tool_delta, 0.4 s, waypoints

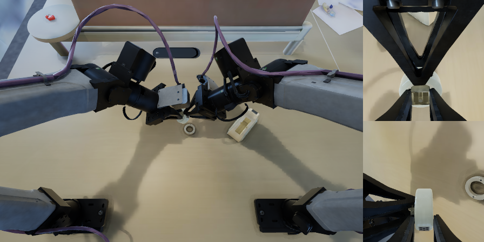R 26 433 210, -69 72 0, 72 69 -1, 18. L -9 438 210, 71 70 0, 1 -1 -100, 17. Camera 559, 0 92 39, 100 0 0

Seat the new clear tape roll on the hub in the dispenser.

R499497500501500500495 L498499504501499499495
